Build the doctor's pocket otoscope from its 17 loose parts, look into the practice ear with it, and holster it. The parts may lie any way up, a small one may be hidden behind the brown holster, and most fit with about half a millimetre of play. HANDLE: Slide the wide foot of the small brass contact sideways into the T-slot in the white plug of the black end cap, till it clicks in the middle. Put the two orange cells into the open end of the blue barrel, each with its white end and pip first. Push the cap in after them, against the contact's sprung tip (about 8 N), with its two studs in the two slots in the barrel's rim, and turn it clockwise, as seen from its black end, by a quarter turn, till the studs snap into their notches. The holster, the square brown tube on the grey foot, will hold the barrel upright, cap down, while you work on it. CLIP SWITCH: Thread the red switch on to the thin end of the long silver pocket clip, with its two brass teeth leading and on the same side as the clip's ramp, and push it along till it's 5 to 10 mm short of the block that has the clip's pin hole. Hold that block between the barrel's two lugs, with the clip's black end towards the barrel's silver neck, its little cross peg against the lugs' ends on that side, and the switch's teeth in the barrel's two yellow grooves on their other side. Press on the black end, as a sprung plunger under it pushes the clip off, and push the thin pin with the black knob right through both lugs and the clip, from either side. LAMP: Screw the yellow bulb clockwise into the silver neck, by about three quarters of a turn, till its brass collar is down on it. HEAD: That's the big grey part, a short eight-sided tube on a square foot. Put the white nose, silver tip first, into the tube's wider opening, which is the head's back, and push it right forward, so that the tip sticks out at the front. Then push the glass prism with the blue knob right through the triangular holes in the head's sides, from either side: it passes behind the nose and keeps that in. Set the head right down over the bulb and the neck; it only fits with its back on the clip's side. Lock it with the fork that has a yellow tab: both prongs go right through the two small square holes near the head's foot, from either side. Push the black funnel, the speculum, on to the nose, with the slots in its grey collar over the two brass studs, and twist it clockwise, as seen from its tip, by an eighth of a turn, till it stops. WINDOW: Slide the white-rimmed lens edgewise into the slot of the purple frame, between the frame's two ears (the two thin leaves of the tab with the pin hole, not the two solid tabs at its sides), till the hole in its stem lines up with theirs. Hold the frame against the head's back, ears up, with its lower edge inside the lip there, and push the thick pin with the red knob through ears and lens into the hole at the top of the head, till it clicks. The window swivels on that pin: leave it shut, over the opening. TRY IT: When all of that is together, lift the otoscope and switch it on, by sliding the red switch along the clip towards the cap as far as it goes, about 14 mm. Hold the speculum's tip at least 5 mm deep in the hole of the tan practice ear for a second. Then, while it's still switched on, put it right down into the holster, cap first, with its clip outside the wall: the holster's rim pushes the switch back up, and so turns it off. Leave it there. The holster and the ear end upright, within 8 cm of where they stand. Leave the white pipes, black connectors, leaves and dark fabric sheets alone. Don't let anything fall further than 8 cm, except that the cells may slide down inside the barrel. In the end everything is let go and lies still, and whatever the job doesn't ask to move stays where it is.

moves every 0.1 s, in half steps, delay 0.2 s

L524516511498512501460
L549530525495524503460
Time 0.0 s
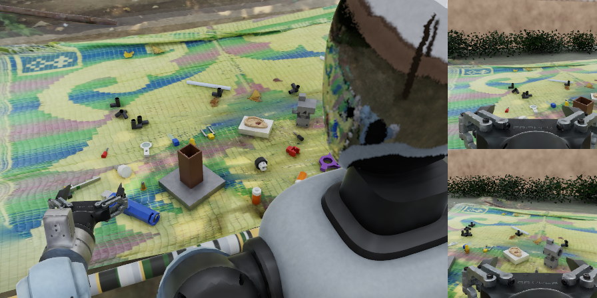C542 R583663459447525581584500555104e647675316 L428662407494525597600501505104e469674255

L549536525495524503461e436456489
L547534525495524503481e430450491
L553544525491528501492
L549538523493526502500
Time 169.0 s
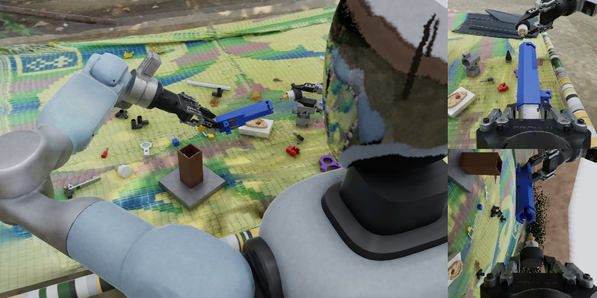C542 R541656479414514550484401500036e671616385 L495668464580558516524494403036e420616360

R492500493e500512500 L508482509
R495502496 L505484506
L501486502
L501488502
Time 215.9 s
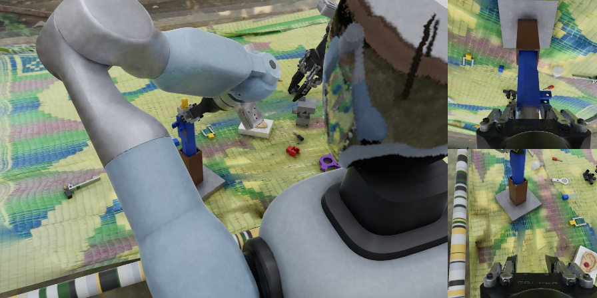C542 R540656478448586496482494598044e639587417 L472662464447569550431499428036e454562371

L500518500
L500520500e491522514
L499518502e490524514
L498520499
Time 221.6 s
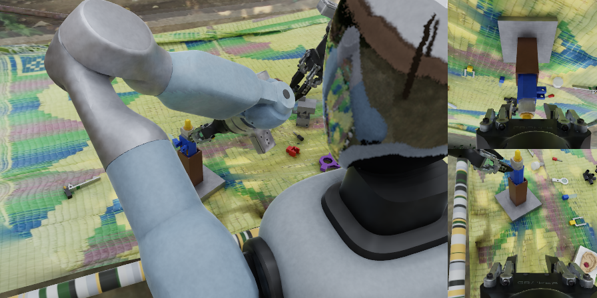C542 R540656478448586496482494598044e639587417 L478670458448567552430501429050e451570375

L477504478507500485500
L478504483507500485500
L478504483507500483500
L478504483507500483500
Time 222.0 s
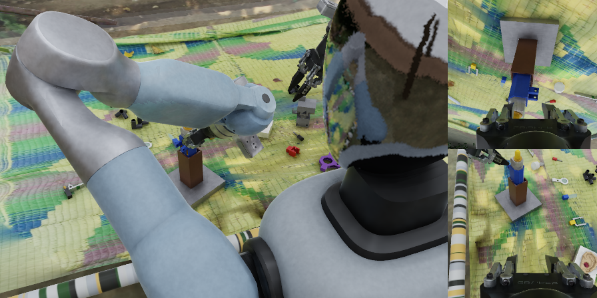C542 R540656478448586496482494598044e639587417 L474670455455570556431513429044e441571367

L476506482507498483500
L478508483507498483500
L477510480507498483500e439550448
L477510480508498481500e437558441
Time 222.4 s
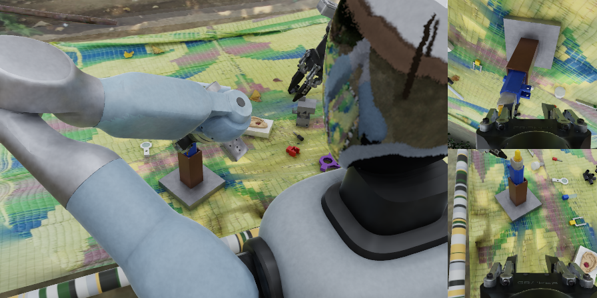C542 R540656478448586496482494598044e639587417 L469670452464571560433525430044e429575357

L479512479506498479500
L474510482507496477500
L470510480510494474500
L465514477509490469500e451570408
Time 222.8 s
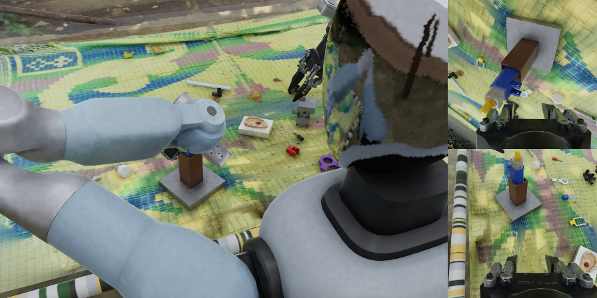C542 R540656478448586496482494598044e639587417 L465671449471571564438537431044e419584347

L464516474510488467500e457576401
L459516477510486467500
L458518474508486467500
L456516478508482467500
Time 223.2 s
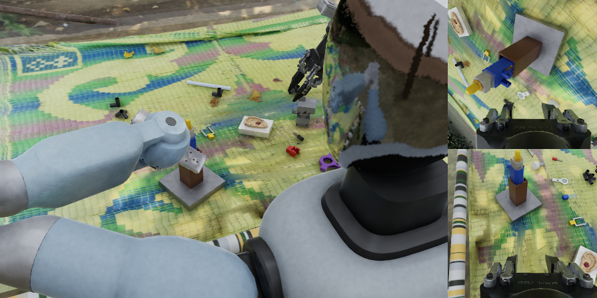C542 R540656478448586496482494598044e639587417 L456673445483571568454556431044e409597326

L456516478508480467500
L456516480506480466500
L451518481506476468500
L450516485507474471500
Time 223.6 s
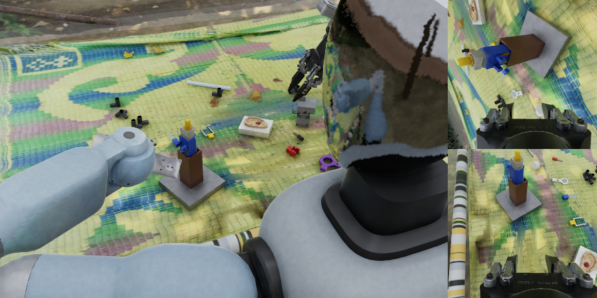C542 R540656478448586496482494598044e639587417 L448676440492570571479568430044e407606309

L452518485504474472500
L452518485504474472500
L454516488504474472500
L454520486504472474500
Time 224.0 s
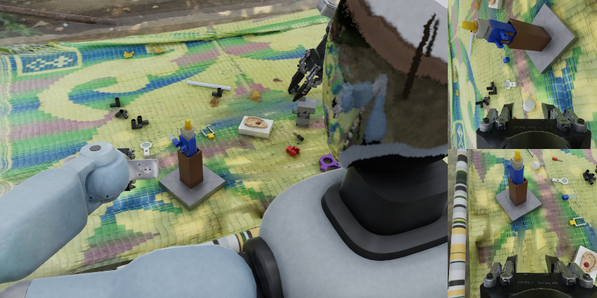C542 R540656478448586496482494598044e639587417 L439679437495568573507573432044e408610298

L455518488505470476500
L456520486503470476500
L457520489503470476500
L457520491505470476500
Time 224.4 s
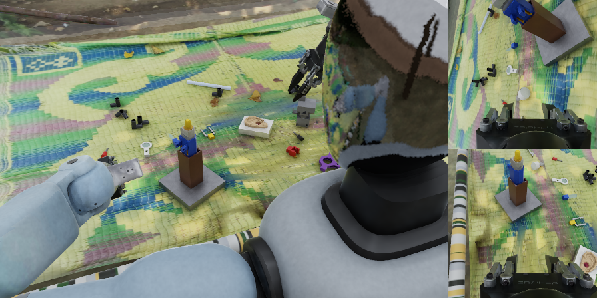C542 R540656478448586496482494598044e639587417 L431683434493567574535571439044e409612292

L459520490505470476500
L459522490505468478500
L461522492506468479500
L464524493506470479500
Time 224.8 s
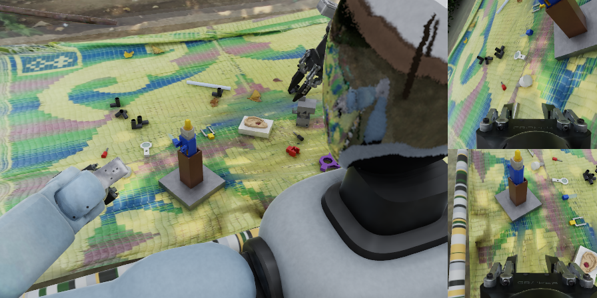C542 R540656478448586496482494598044e639587417 L422686432489565575559565452044e409613289

L464526493506470479500
L466524494506468481500
L468524494508468481500
L471524498510470482500
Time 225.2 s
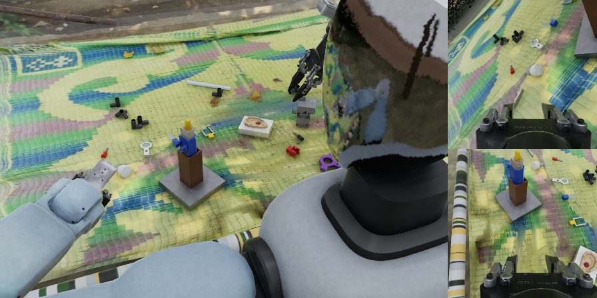C542 R540656478448586496482494598044e639587417 L415690431481563575578556472044e409613289

L470526497508470481500
L471526499510468482500
L470524501512468483500e496516520
L473528500512470483500e496518520
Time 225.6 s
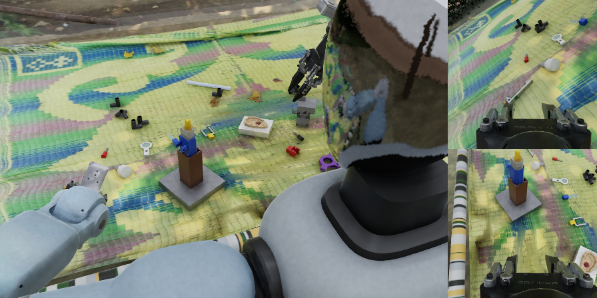C542 R540656478448586496482494598044e639587417 L409694430473561574589545496044e408614292

L472526502512468483500
L474526504514470483500
L474522509515470484500
L473526506515468484500
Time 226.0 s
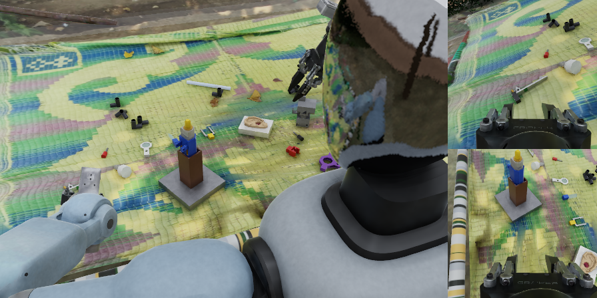C542 R540656478448586496482494598044e639587417 L403699431464558573592532521044e408616298

L478526512515470484500
L474532515515470484500
L471534520517470484500
L477536520511480491500
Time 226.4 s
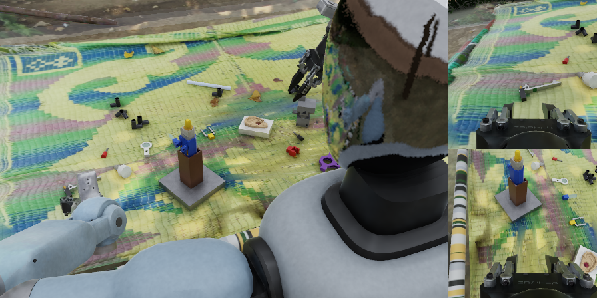C542 R540656478448586496482494598044e639587417 L399704433454555570588516544044e407620305

L480534517506490495500e503528524
L481526515503494497500e504526516
L482522511502494499500
L486518510
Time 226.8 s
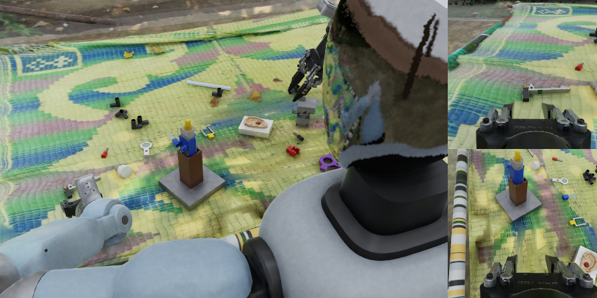C542 R540656478448586496482494598044e639587417 L395710437450553569583507556044e407624313

L489516507502496499500
L490514505
L492514506501496498500
L492512506
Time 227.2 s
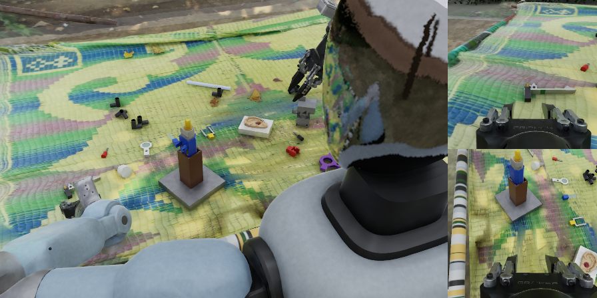C542 R540656478448586496482494598044e639587417 L393713439448552568581505558044e407627315

L492510506
L493506502
L496504501
hold
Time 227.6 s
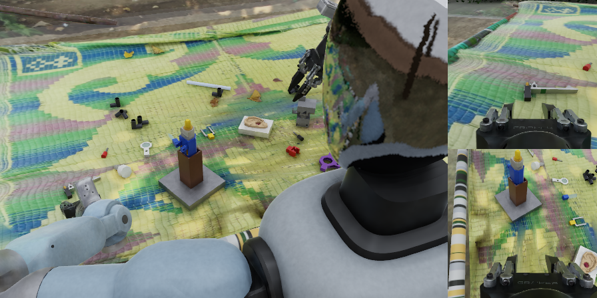C542 R540656478448586496482494598044e639587417 L392715440448552568581504559044e407628317

hold
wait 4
L493504508501500498485
L486510519501500498485
L481512521498500499490
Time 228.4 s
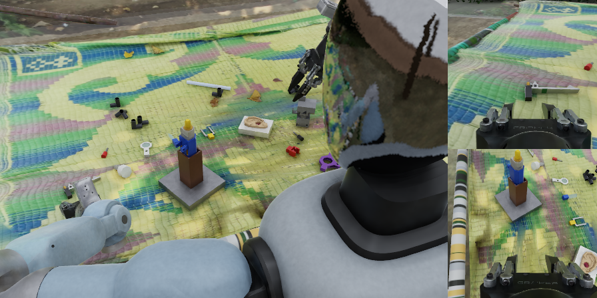C542 R540656478448586496482494598044e639587417 L392716441448552568581504559042e408628318

L481514521
L481510519
L484508518499502502500
L488508513
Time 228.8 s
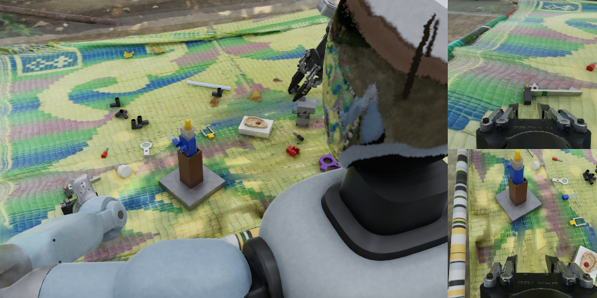C542 R540656478448586496482494598044e639587417 L389718445449553567581503559030e408630321

L492506506
L494506505
L494508506
L491510508498500499500
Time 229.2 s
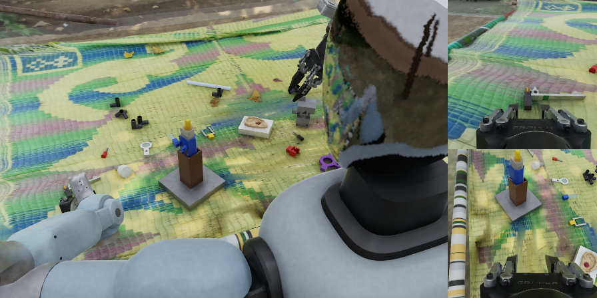C542 R540656478448586496482494598044e639587417 L387719447449553568581504558030e408630323

L491510510
L492504506
L496502501
hold
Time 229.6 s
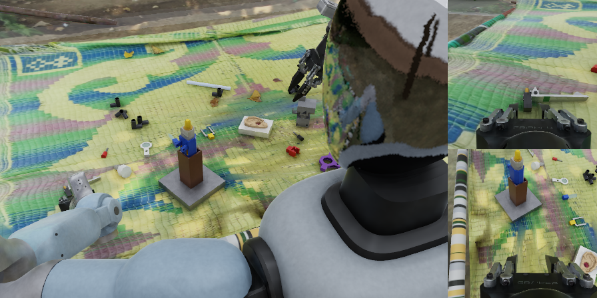C542 R540656478448586496482494598044e639587417 L386721449449553568581504558030e409631324

hold
hold
L500502500498500499470
L500500500498500499470
L499498502500500500481
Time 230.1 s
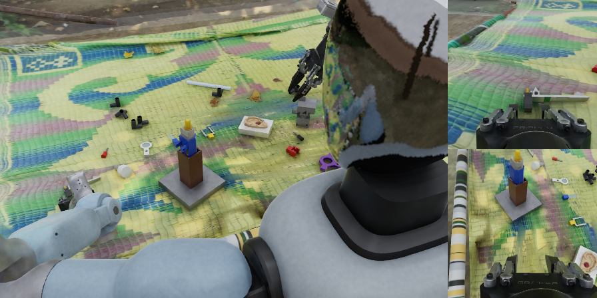C542 R540656478448586496482494598044e639587417 L385721449449554567581504558025e409631325

L499498502502500501488
L499496502502500501488
L500498500500500500488
hold
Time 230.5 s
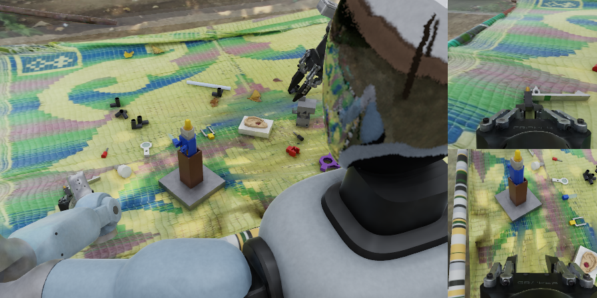C542 R540656478448586496482494598044e639587417 L385721449449554567581504558012e409631324

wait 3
L504460501496508507490
L508422502490514514490
L509424505486520519490
L515450505483524522490
L515476498482524524490
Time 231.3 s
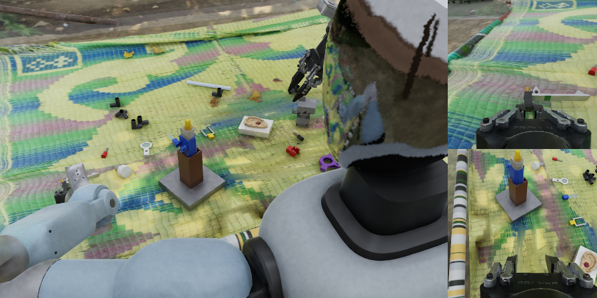C542 R540656478448586496482494598044e639587417 L385712449450554567584513552012e408627322

L515480500482524524490e498492487
L515486500480524523490
L512482502483524522490
L513484500483524522490
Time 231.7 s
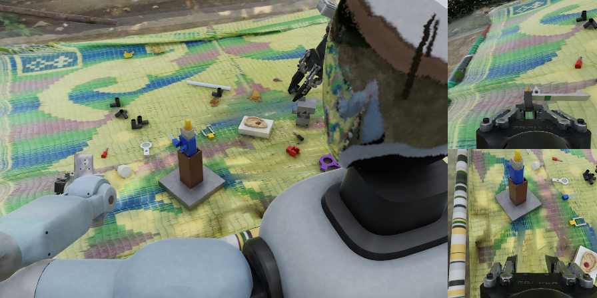C542 R540656478448586496482494598044e639587417 L388706449452555568588535533012e407623319

L511486497480524523490
L515488500480524523490
L514488502482524524490
L513490500483524522490
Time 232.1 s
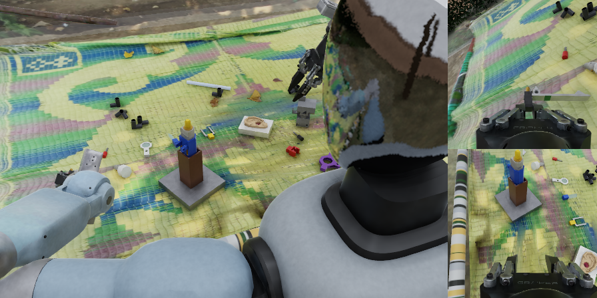C542 R540656478448586496482494598044e639587417 L390703449455557569584553511012e407621318

L511492497481522521490
L511490499480522523490
L514490502482524524490
L515492500482524524490
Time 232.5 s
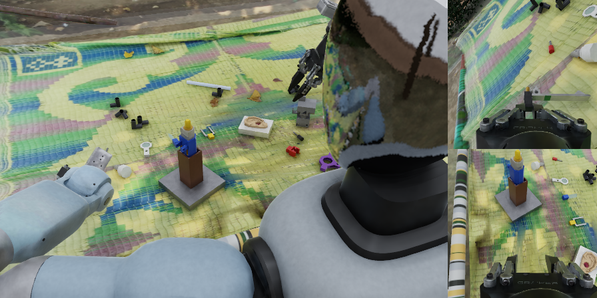C542 R540656478448586496482494598044e639587417 L392701449457559568574566489012e406617318

L513496500480524523490
L516496501480524523490e501462517
L514494502480524523490e502458520
L512494502480526523490
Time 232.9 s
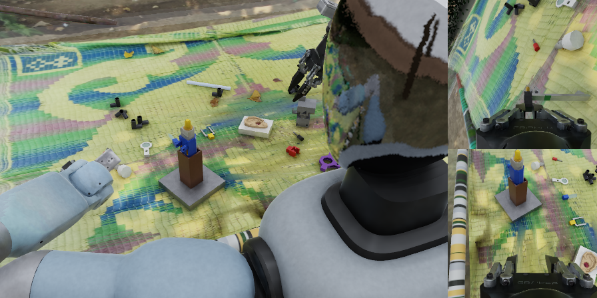C542 R540656478448586496482494598044e639587417 L394699450458562567558575467012e406613319

L511494499482524524490
L511498497482524524490
L515500500480524523490
L512500502480524523490e511452533
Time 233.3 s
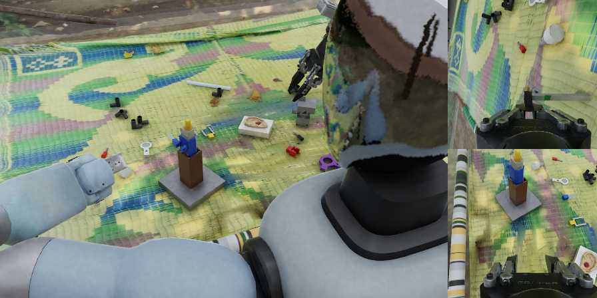C542 R540656478448586496482494598044e639587417 L397698450459564565537577448012e407606323

L512498502480524523490e514448536
L511498499480524523490
L511500499482524524490
L513504500480524523490
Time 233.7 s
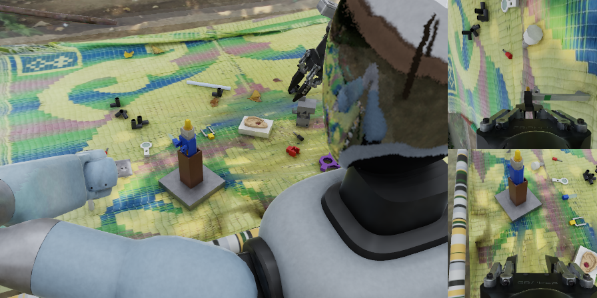C542 R540656478448586496482494598044e639587417 L400698451459566563514573433012e409598329

L513506498480524523490
L513502500482526524490
L511506497480526525490e527456542
L511508497480524525490e530456547
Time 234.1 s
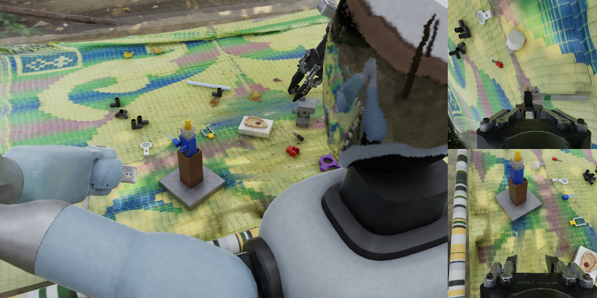C542 R540656478448586496482494598044e639587417 L402698451459567561489563423012e413590335

L511506499480524525490
L509510497478524523490
L511508499480524523490
L507510498482524526490
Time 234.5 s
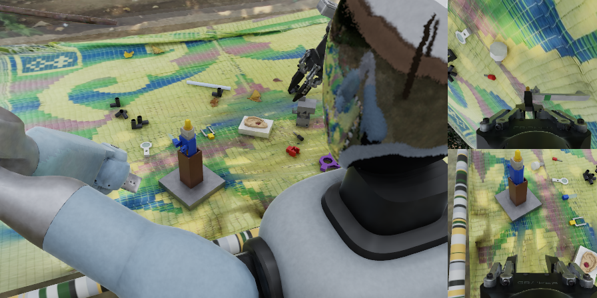C542 R540656478448586496482494598044e639587417 L405700451458569559465547419012e418583344

L509512497480524525490
L509518497478524523490
L509520499480524523490
L502524499486518519490
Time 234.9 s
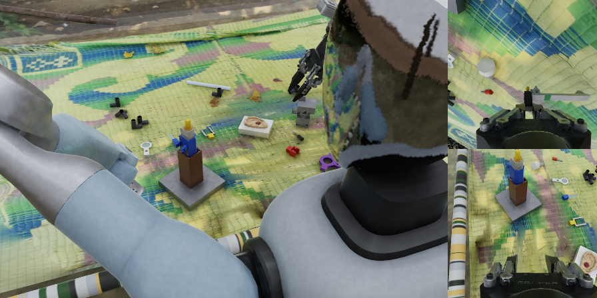C542 R540656478448586496482494598044e639587417 L408702451456569557447530421012e424578352

L503530497490510512490e506514521
L499528496494506506490e498518512
L502522499495504503490
L500516500496504505490
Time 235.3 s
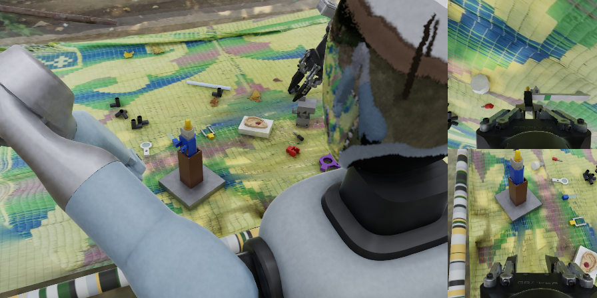C542 R540656478448586496482494598044e639587417 L410707451454569555433514427012e429577359

L500516500496506505490
L499518498494506505490
L499518498494504505490
L501512498e495512503
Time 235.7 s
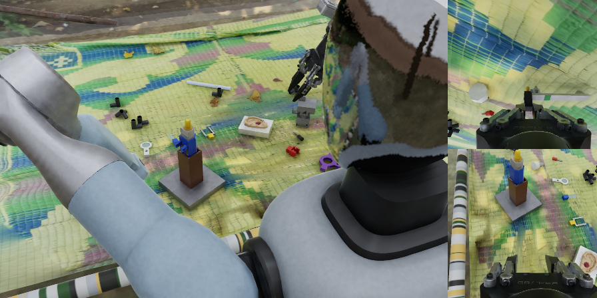C542 R540656478448586496482494598044e639587417 L410710451454569555431511429012e430579361

L499506498e492510498
hold
hold
hold
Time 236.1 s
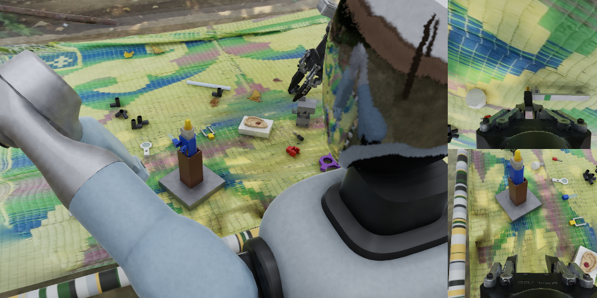C542 R540656478448586496482494598044e639587417 L410712450454570555429508430012e430580362

L499506502
L500512500
L501516498
L502516501
L502516501
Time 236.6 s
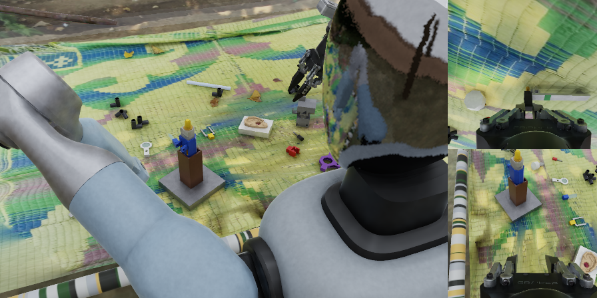C542 R540656478448586496482494598044e639587417 L410714450454570554429508430012e430581363

L500500500
L500500500500500500490
hold
L501504498
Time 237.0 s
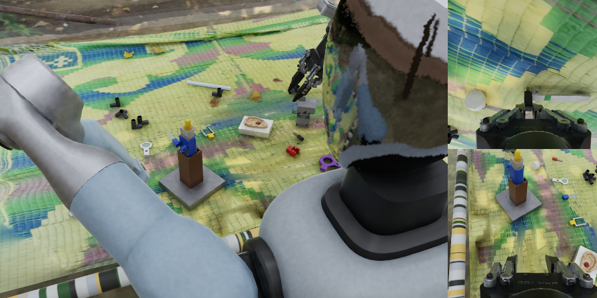C542 R540656478448586496482494598044e639587417 L410714452453569555429508430012e430582363

hold
L501504498
L501502498500500500516
L501502498500500500516
L501502498500500500514
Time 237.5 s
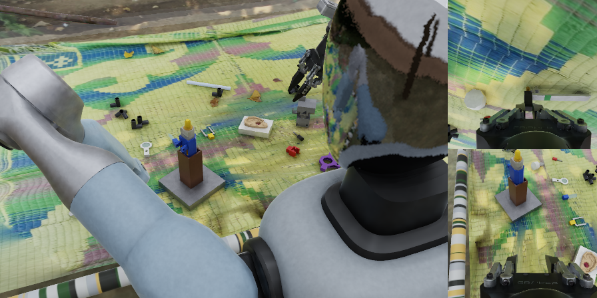C542 R540656478448586496482494598044e639587417 L410714452453569555430509429013e430582364

hold
hold
hold
hold
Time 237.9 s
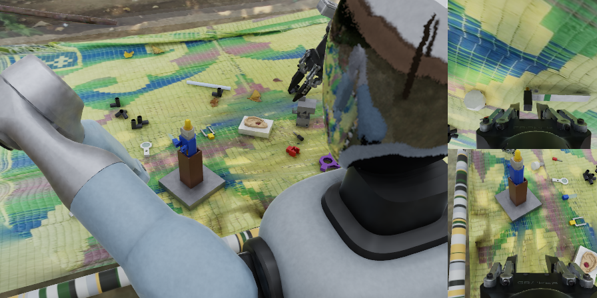C542 R540656478448586496482494598044e639587417 L410714452453569555430509429027e430582364

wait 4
R503510503499506498514 L507472490498504501520
R506520506499512498514 L514444481496508501520
R508524507499512498510 L514430481496510501514
R511532505497516495500 L508448488489520501500
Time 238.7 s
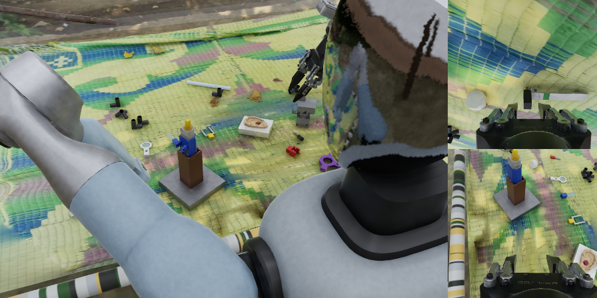C542 R540657479449586498485494599051e639588417 L411711450454569555428507431038e430580362

R510534507496518493500 L502468494484530504500e498460460
R512538508496518493500e498494499 L492476500484532504500e498470466
R512536510497520495500e499490498 L489482501484532504500
R514534509498520493500 L486482504484532504500
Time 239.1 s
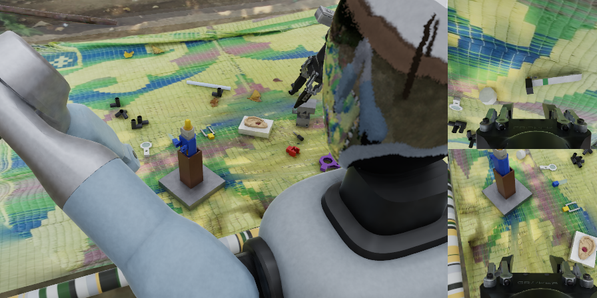C542 R542663481452588502497496600057e640589417 L414703448464574556417501445047e431570355

R512534510498518493500 L486484504484532504500
R512534510497518495500 L486484506486532506500
R512538508495520494500e491488501 L486484506484532505500
R512534508495520494500e487480502 L488484505484532505500
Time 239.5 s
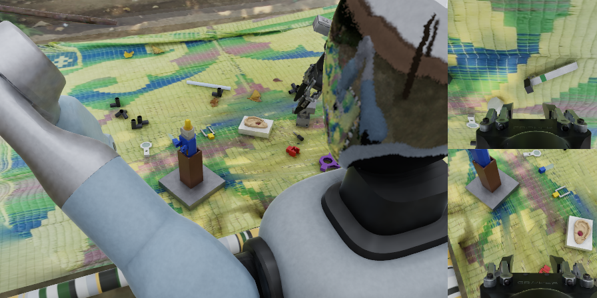C542 R544670483457590507511497599057e640588417 L415702448477581554406494468047e432565352

R515534511499520491500 L483482507486532506500e499498496
R513534512498520493500 L486486504484532504500e495502496
R514534509498518493500 L487486509484532504500
R517534512499518491500e468462503 L489486509484532504500
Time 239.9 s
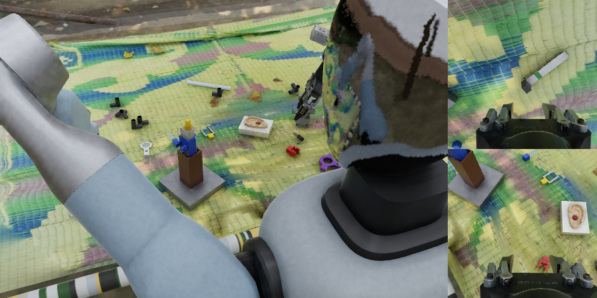C542 R546677485461592511526499596057e637585417 L415700447487587548401489494047e434563353

R515534511499520491500e463464505 L488488507484532505500
R515532513499520491500 L484488504484532505500e504510516
R517534512498518493500 L486488506484532505500e501514517
R515536513498518493500 L489488509486532504500
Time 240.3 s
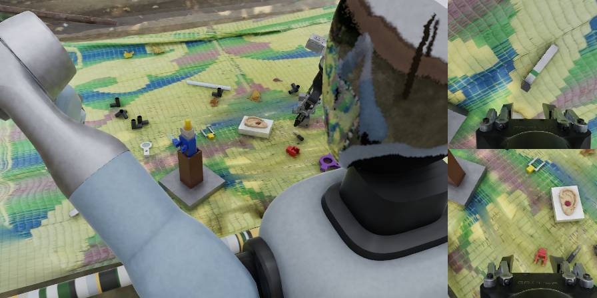C542 R547684488468594515540499592057e630579419 L415699446497592538403488521047e436564356

R517542514498520493500e461486511 L493488510484534504500
R515544513498520493500 L489490509484532504500
R519542514498520493500 L485490508484532505500
R511550512497516495500 L488496507484532505500
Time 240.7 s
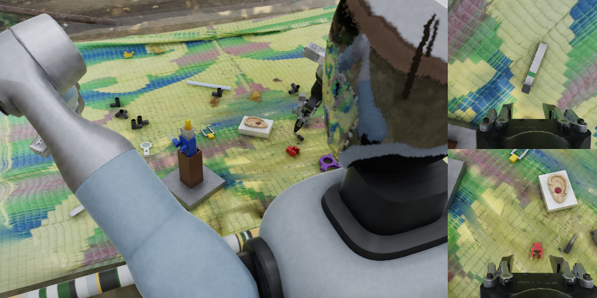C542 R549692490474595517552499585057e624577421 L415697446504596526412491546047e438567361

R501554509497510495500e452504519 L489500509486530504500e504532528
R498538506e450488512 L489502507493518504500e494524513
R506524508 L495512511498508501500
R508518509501504498500 L500522508498508499500
